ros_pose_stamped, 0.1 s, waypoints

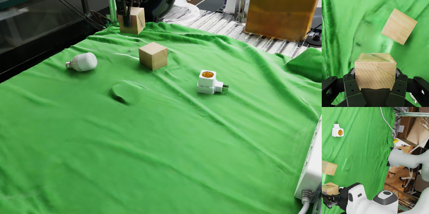R 689 179 122, 1 1 -100, -97 -24 -2, 56. Camera 69 -334 418, 65 44 -62, 54 -84 -3
pose: {position: {x: 0.6886, y: 0.1786, z: 0.1219}, orientation: {x: -0.788, y: 0.615, z: -0.003, w: 0.008}}
gripper: {position: 0.0563}

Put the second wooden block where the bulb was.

pose: {position: {x: 0.6277, y: 0.1538, z: 0.1612}, orientation: {x: -0.793, y: 0.610, z: 0.001, w: 0.000}}
gripper: {position: 0.0162}
